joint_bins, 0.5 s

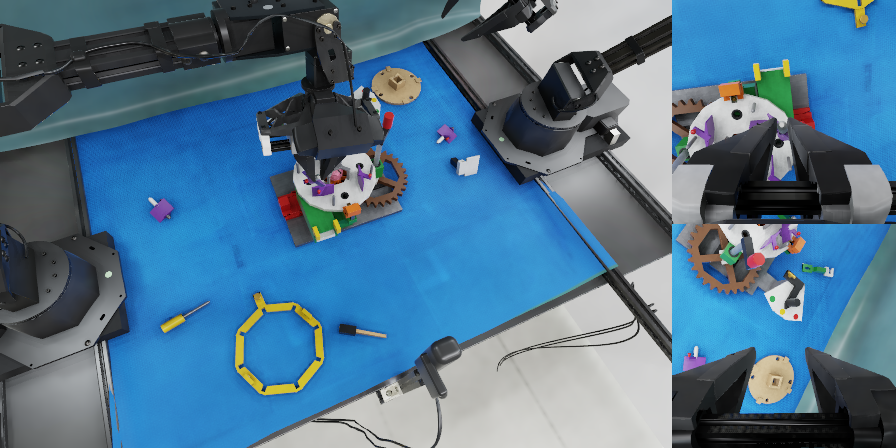R joints -17 -47 37 0 62 -56, 72 -239 297, 17 56 -81, 74 47 49, 39. L joints 1 21 -16 -14 92 99, -37 29 199, -23 11 -97, 14 99 8, 7. Camera -331 135 646, 42 -20 -89, -39 -92 2

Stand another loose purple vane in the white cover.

128 128 128 128 128 128 159 174 150 104 68 162 172 0
